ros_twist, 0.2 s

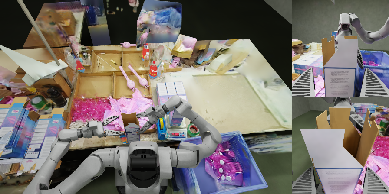R 269 52 277, -24 78 -58, 96 29 0, 118. L 256 157 317, 32 -93 -17, -95 -32 0, 118. Camera -173 9 1280, 56 -2 -82, 0 -100 3

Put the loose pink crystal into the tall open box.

right_twist: {linear: {x: 0.000, y: -0.002, z: -0.001}, angular: {x: 0.00, y: 0.00, z: 0.00}}
right_gripper: {position: 0.119}
left_twist: {linear: {x: 0.000, y: 0.000, z: 0.000}, angular: {x: 0.00, y: 0.00, z: 0.00}}
left_gripper: {position: 0.120}
